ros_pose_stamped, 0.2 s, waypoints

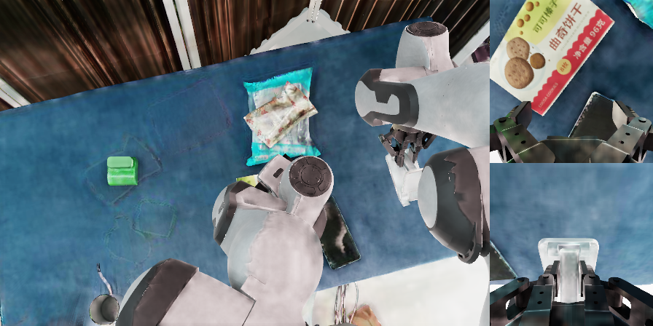R 459 -390 122, -50 -1 -86, 3 -100 0, 19. L 400 -125 101, -1 -1 -100, 59 -81 0, 85. Camera 252 17 1245, 23 -5 -97, -21 -98 0
right_pose: {position: {x: 0.4591, y: -0.3904, z: 0.1222}, orientation: {x: 0.965, y: 0.016, z: -0.262, w: 0.002}}
right_gripper: {position: 0.0193}
left_pose: {position: {x: 0.3996, y: -0.1248, z: 0.1013}, orientation: {x: 0.951, y: 0.310, z: -0.007, w: 0.002}}
left_gripper: {position: 0.0848}

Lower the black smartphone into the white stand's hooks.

right_pose: {position: {x: 0.4591, y: -0.3903, z: 0.1221}, orientation: {x: 0.965, y: 0.016, z: -0.262, w: 0.002}}
right_gripper: {position: 0.0001}
left_pose: {position: {x: 0.3854, y: -0.1584, z: 0.0978}, orientation: {x: 0.979, y: 0.206, z: -0.003, w: 0.002}}
left_gripper: {position: 0.0850}
